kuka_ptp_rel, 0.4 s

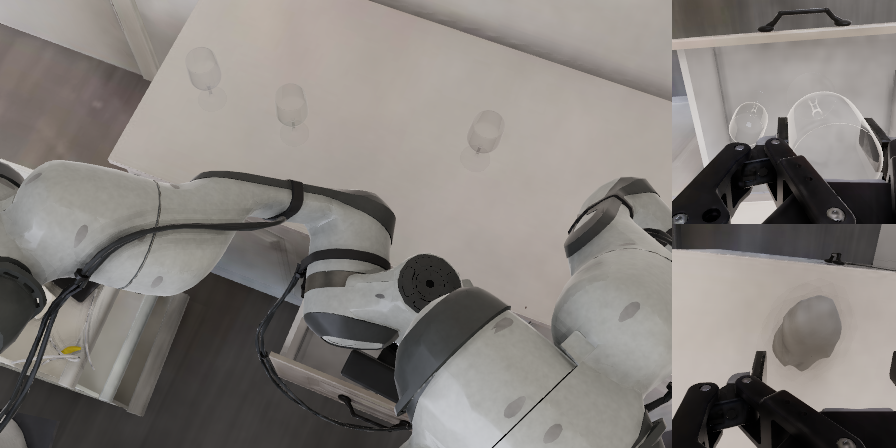R joints -15 12 -23 -130 7 141 -37, 424 -637 123, 0 0 -100, 9 100 0, 87. L joints -30 40 -41 -99 31 127 -67, 272 -300 107, -1 0 -100, 28 96 0, 55. Camera 40 -246 1213, 35 7 -94, 20 -98 0

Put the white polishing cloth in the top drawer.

R: PTP_REL {A1 -0.12, A2 0.96, A3 -0.10, A4 1.33, A5 -0.04, A6 -0.74, A7 0.45}
R: GRIP(87.2)
L: PTP_REL {A1 -0.33, A2 0.22, A3 0.09, A4 0.29, A5 0.08, A6 -0.08, A7 -0.19}
L: GRIP(14.4)
